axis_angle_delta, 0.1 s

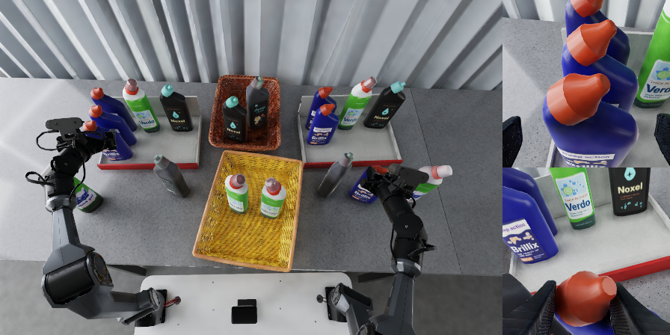R 330 -380 191, 88 -2 -47, -16 -96 -25, 38. L 465 448 200, 82 11 -56, 11 -99 -3, 99. Camera -4 -8 926, 44 -1 -90, -2 -100 1

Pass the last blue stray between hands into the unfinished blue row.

right position: -0.1 -0.4 0.0; rotation: -0.83 -0.34 -0.45 1.1; gripper: 0.0
left position: -0.7 -0.4 -3.9; rotation: -0.41 0.89 -0.21 6.5; gripper: 10.0
